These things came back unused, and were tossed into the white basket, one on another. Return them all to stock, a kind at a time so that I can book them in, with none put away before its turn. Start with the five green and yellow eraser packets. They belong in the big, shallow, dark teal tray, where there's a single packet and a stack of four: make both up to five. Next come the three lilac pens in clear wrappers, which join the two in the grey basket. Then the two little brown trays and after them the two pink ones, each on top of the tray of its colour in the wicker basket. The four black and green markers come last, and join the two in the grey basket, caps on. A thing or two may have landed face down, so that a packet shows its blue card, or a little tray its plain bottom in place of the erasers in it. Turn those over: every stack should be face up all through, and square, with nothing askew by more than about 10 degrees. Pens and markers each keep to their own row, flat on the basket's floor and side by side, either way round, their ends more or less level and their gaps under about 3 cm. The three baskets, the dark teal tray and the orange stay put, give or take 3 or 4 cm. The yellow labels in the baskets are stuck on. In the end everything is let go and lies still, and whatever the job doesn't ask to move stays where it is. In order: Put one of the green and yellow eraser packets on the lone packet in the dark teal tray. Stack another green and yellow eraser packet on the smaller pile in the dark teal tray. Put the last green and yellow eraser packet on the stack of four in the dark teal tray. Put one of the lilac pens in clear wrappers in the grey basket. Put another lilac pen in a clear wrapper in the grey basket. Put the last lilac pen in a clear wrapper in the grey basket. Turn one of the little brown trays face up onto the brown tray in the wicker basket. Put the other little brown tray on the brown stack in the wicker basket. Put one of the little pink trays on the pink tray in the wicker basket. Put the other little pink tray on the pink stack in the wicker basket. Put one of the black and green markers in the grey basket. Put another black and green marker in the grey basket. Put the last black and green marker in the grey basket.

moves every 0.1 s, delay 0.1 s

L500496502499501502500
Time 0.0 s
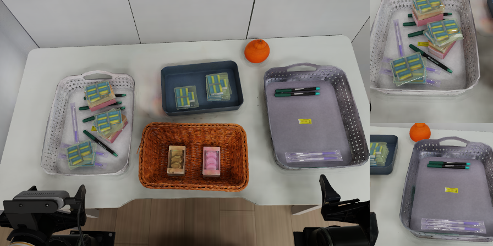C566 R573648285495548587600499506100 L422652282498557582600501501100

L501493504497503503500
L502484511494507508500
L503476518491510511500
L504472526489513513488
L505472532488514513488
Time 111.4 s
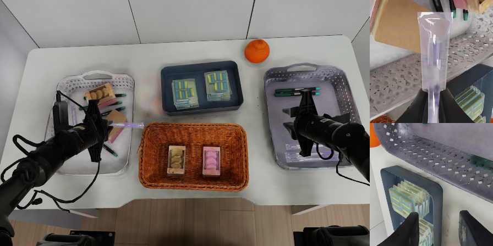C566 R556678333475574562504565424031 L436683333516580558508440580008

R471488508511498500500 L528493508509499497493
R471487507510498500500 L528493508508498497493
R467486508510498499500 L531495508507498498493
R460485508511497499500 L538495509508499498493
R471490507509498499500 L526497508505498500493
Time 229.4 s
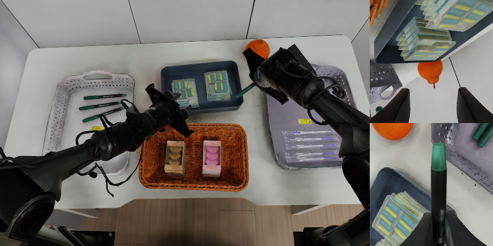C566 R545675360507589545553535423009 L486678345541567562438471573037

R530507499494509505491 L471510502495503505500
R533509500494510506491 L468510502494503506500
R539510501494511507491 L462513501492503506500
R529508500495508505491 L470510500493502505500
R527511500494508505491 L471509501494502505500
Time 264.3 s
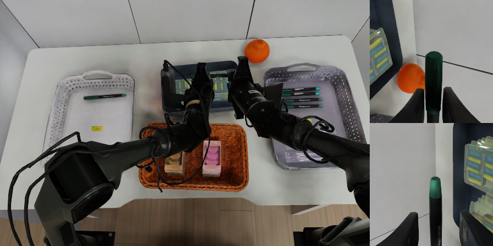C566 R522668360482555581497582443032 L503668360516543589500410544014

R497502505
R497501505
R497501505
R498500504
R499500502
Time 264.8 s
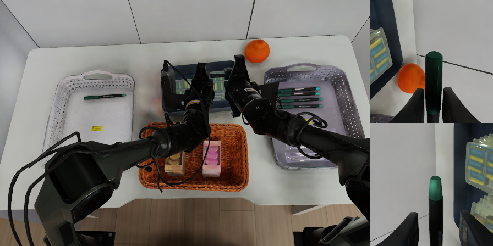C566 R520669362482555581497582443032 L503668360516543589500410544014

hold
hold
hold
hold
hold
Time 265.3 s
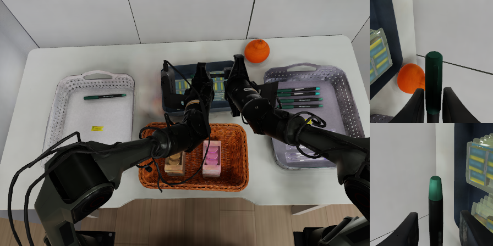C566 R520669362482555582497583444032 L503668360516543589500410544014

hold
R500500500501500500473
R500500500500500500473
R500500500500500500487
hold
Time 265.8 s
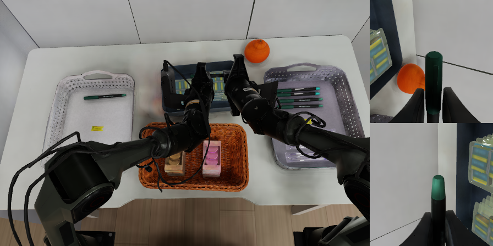C566 R520669363482554582497583445009 L503668360516543589500410544014

hold
hold
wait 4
L500500500500500500520
L500500500500500500520
L500500500500500500514
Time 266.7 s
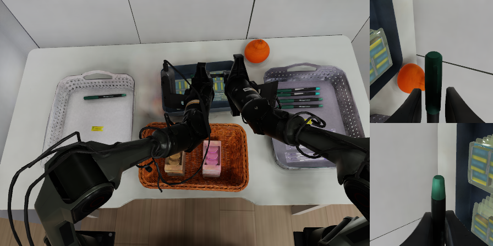C566 R520669362482554582498583445009 L503668360516543589500410544025

hold
hold
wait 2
R506500500 L498499496
R511500500 L495497492
R523502499 L484496488499501500500
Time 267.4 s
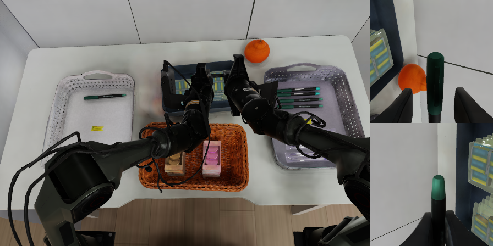C566 R520669362482554582497583444009 L503669360516544589501410544032

R536502499499499500500 L475494486498501499500
R542506498496498500500 L467498492496502499500
R543510496493498500500 L463505499494503498500
R539512494491498501500 L463508504493503498500
R538514492490498501500 L463511505492503498500
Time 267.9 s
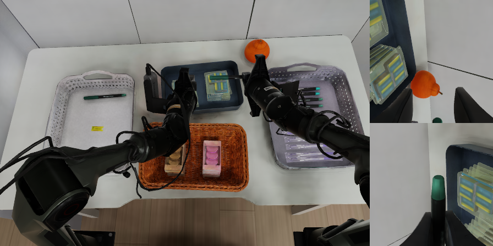C566 R534673362481559579496579439009 L491670356517549586503413549032

R538515491488498501500 L463511505492502498500
R540517490487498501500 L463512505491502497500
R528512492491499501500 L474508503494501497500
R528512492490499501500 L474508503493501497500
R532513492489500501500 L470509504492500498500
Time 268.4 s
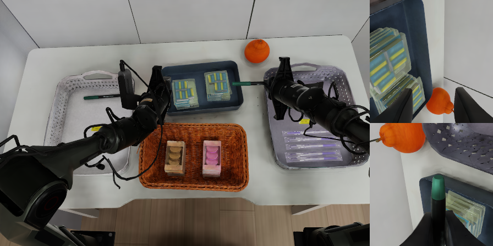C566 R549679360480570569496570428009 L476675359520557580503419558032

R539516491486500501500 L464511505491500498500
R529511494490500500500 L473508503493500498500
R528513494488500500500 L473508503493500498500
R531515493487500501500 L470509503492499498500
R537517492484500501500 L465511504490498497500
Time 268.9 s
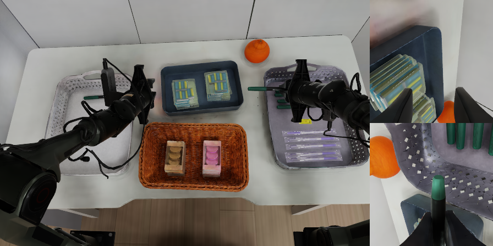C566 R560684358479579558494558419009 L464680361521565573502425566032

R528513494488500500500 L473507504493498498500
R527513493488500499500 L474506505493499498500
R529514493486500499500 L471507507492499498500
R535516492484501499500 L466511508489498498500
R527512493488501499500 L473510506491498499500
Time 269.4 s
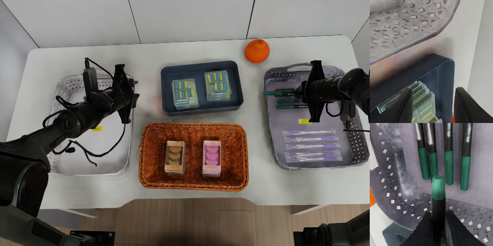C566 R574690356480589541493541409009 L449684362521574564499434575032

R523514492488500499500 L473511505490498499500
R522516492486499499500 L470512506490498499500
R526519492484498499500 L464514507488497498500
R520514492487499499500 L472511505491497499500
R515516492488498499500 L472511504491498499500
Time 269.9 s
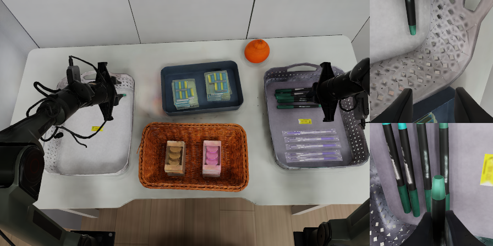C566 R584697354481595525494525403009 L435690364519582554497446584032

R512518493487497498500 L470512505490498500500
R512522494485497498500 L465514507488498500500
R510517494488498498500 L472510505491498500500
R508516494491498499500 L474509504492498500500
R506516495493498499500 L475509504492498500500
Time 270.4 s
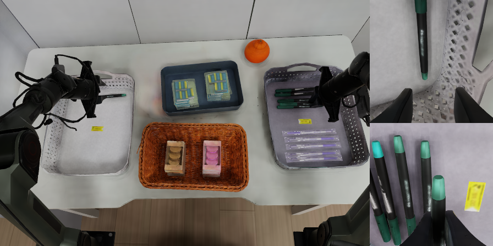C566 R587704353482598510498510400009 L422694366517589543496457590032

R505516495493499499500 L476509504492498500500
R504514495494499499500 L478508503493498500500
R503511496495499499500 L482507502494498500500
R502511497496499499500 L486505502495498500500
R502510497 L489504502496498500500
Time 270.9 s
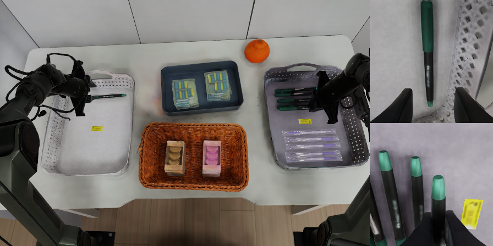C566 R589710353483598503500503400009 L413698367516593535497466594032

R502510497 L491503502497498500500
R502510498 L492503502497498499500
R502510499 L492502502497498499500
R502509499 L495501502498498499500
R502509499 L498500501
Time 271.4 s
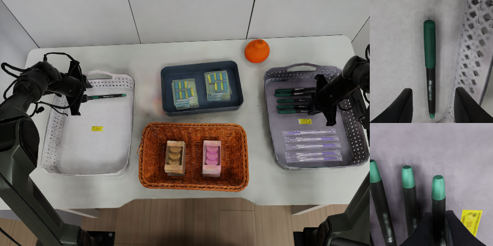C566 R589714352483598501500501400009 L409699368515594531497469595032

R502507498
R501504497
R501503497
R501502497
R501502496
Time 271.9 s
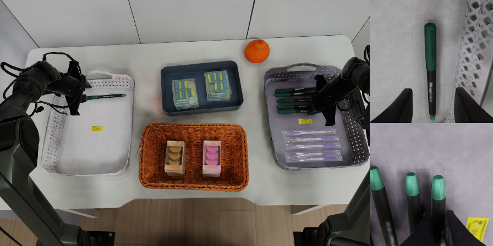C566 R589715353483599502499502400009 L409699368515594530497470595032

R500502496
R500502497
R500502498
R501501499
hold
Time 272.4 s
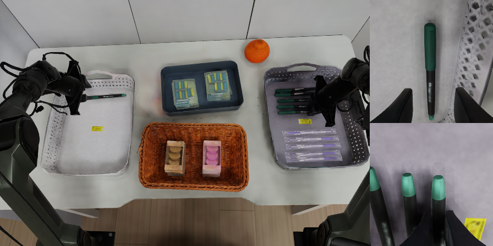C566 R589715352483599501500501400009 L409699368515594530496470595032

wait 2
R500500499500500500507 L501503502
R500500499500500500507 L501506503
R500497500500500500505 L503514506
R500494500 L504520509
R500486500 L503523511
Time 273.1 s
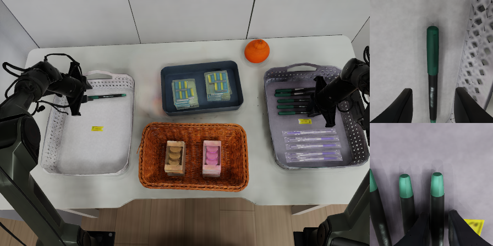C566 R589716352483599501500501400015 L409703368515595529495472596032

R500478500 L504523512
R501466501 L504520510502499501500
R502458502 L504517507
R503452503 L503511505
R504452502502501500500 L503508504
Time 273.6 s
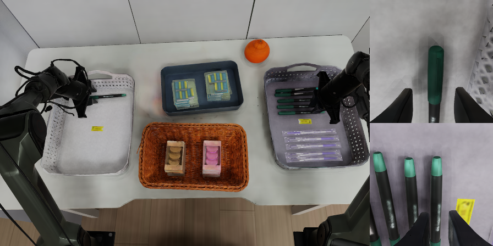C566 R589707351483599500501500400015 L409711371514595529493472596032

R504463501 L503505502
R504472500 L504503501
R504477500 L504502501
R504482500 L504501501
R504486501 L504501500
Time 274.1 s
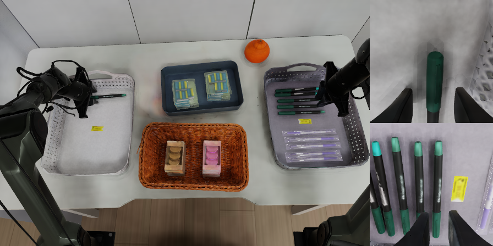C566 R589696352483599501502501400015 L409713371514594530492471595032

R503490501 L503501500
R503491501 L503501500
R503492501 L502501500
R503492501 L502501499
R502493501 L501501499500501500475
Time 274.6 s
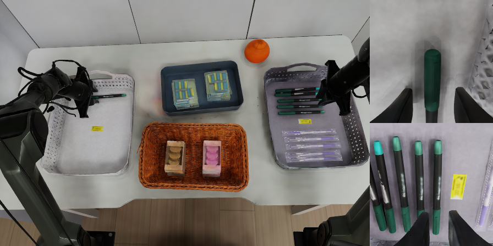C566 R590695352483599501501501400015 L409713372514594531494470595032

R501495501 L501501499500501500475
R501498500 L500500500500500500488
L499499500500500500495
L499499500500500500495
L499499500500500500494
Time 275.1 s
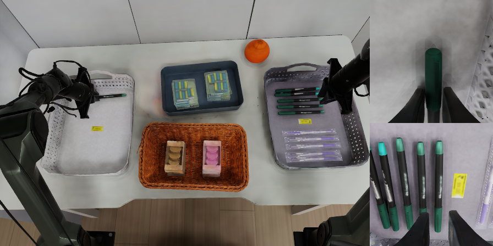C566 R590693352483599502500502400015 L410713371514594530494470595014

L499495500
L499491500
L499486500
L499482500
L499480501
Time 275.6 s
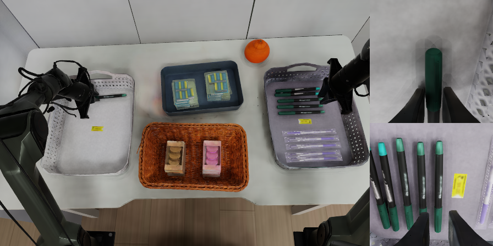C566 R590693352483599502500502400015 L410712371515594530494471596014

L498480503
L498482503
L498486502
L498486502
L498485502
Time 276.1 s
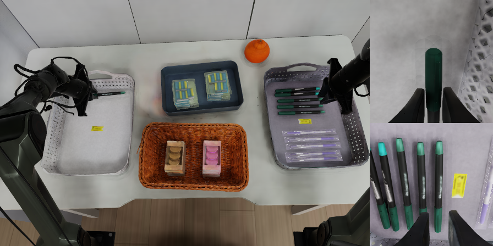C566 R590693352483599502500502400015 L410708371515594530494471596014

L498484502
L498486502
L498489502
L498491502
L498491502
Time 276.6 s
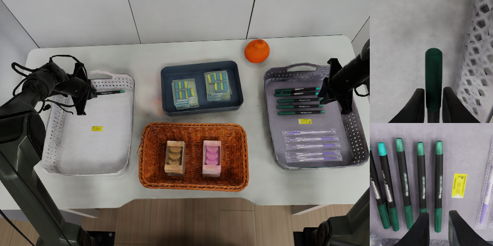C566 R590693352483599502500502400015 L410706371515594529494471596014

L498491502
L498493502
L499496502
hold
hold
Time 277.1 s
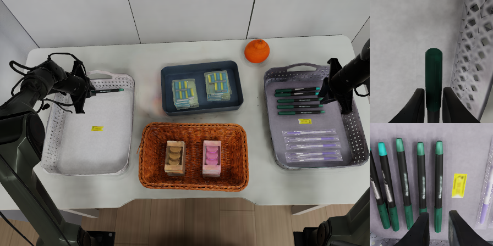C566 R590693352483599502500502400015 L410704371514594530494470595014

hold
R495498500503500501518 L501494500502499500490
R491496500505501502518 L502487500505498500490
R481492502511502505508 L505474500511497500490
R473489504516503507500 L508466500515497500490
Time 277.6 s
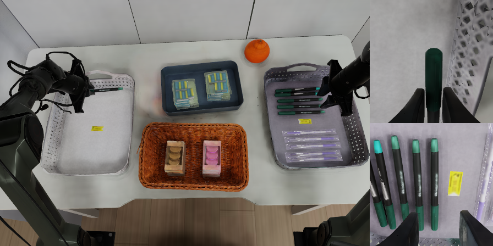C566 R590693350483599502500502400032 L410702371514594532494469595014

R475490505515502507500 L509471501513497500490
R473489506516502506500 L516472501514499500490
R469487506517503506500 L523473499515499501490
R470487505516503506500 L524476498515500501490
R469486505516503505500 L529480498514501501490
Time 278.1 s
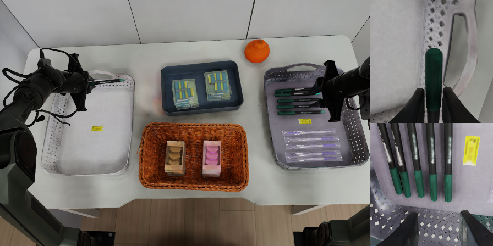C566 R581689350476595522495521402032 L415689370512587549492452587014

R469485505517503504500 L534484497513502501490
R468485505518503503500 L538486495512502501490
R467484505518503503500 L540488494511503501490
R466483505518503502500 L540490494511503501490
R465482505518503502500 L540491494511503500490
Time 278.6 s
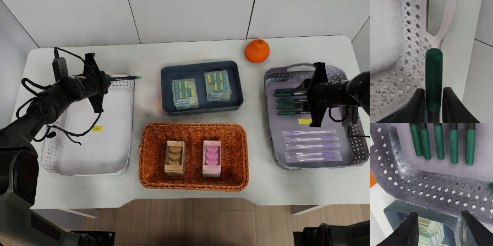C566 R568682350472585545489544411032 L431681368513576563497436577014

R476487505513502501500 L526495497508501500490
R476486504513502500500 L526494497508502501490
R471484503515502500500 L530493496508502502490
R464481502517502500500 L538492494509503502490
R474486503512502500500 L527495495507502502490
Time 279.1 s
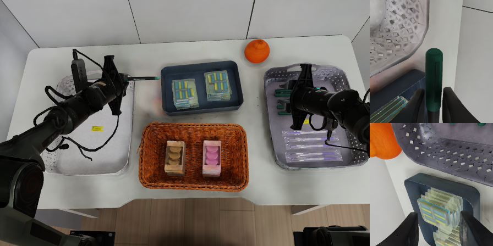C566 R555676350472574562487561422032 L446678366517568571501428569014

R475485503511503499500 L525495495507501503490
R470483502512503498500 L528494495508501503490
R463480500514503498500 L534493494509502503490
R473485500510503499500 L524495495506501502490
R475485500509504499500 L525495495507501503490
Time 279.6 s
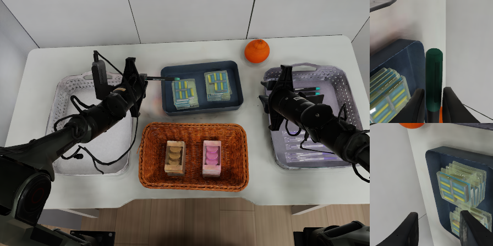C566 R543670350474564573487572432032 L459675365519561577505422562014

R473485499508504498500 L529496494507501503490
R468483498509504498500 L535495493509502503490
R478487499506504499500 L524501495506501503490
R485490502504503498500 L524501495506500503490
R488494502503502498500 L528499495507499503490
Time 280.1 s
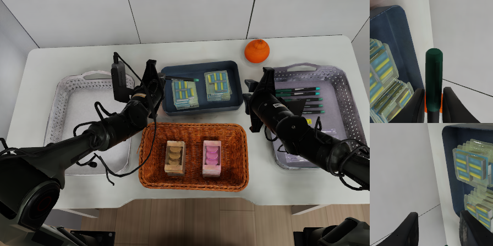C566 R532664348478555580485580441032 L473671362522553582509415553014

R488495501502502498500 L536497495508500503490
R490497501 L524498497506500503490
R494499502 L524497497506499503490
R497501503 L528497497508498503490
R497501503 L534495496509498504490
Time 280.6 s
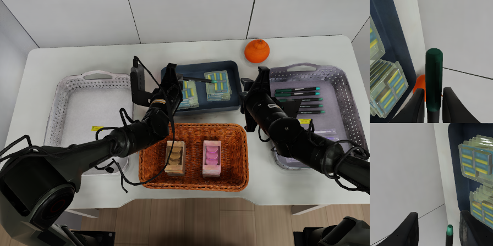C566 R529662348480553582484581444032 L486668359523545586511411544014

R497501503 L525498497507498503490
R497501503 L520499497506497503490
R498501502 L517499498505497503490
L517499498505497503490
L514500498504497503490
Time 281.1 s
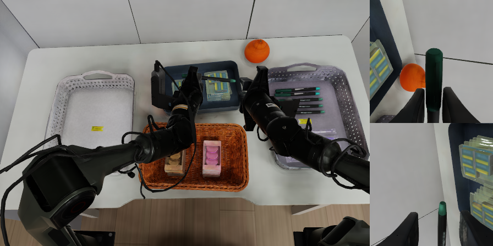C566 R528662349481553582485581444032 L499665358522538590511407536014

L511501498504497502490
L508502499503497503490
L505503500502498503490
L504504500502498503490
L504504499502498502490
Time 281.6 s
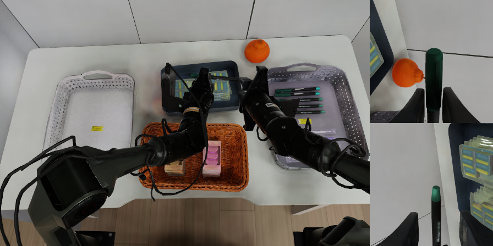C566 R528662349481553582485581444032 L504664357520534592511406533014

L505504499503498502490
L506503498503498502490
L503504499502498502490
L500504500501498502490
L498505501500498502490
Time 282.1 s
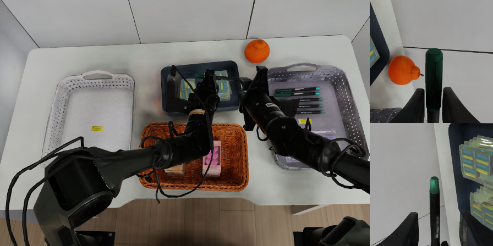C566 R528662349481553582485581444032 L507663356520532593511405530014

L497505501500498502490
L497505501501498503490
L498505501501498503490
L498504501
L499502500
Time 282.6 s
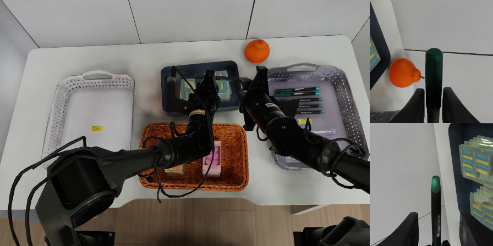C566 R528662349481553582485581444032 L506664356518532593512405530014

hold
hold
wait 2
R499501501
R498501503
R495504508
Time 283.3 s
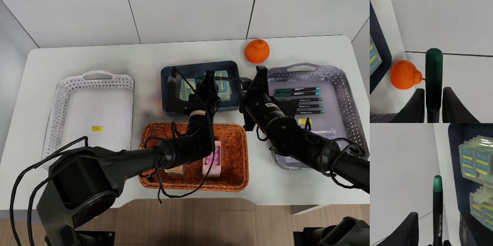C566 R528662349481553582485581444032 L506664356517532593512405530014

R493505512
R491507514
R492506514
R494505512
R495504510
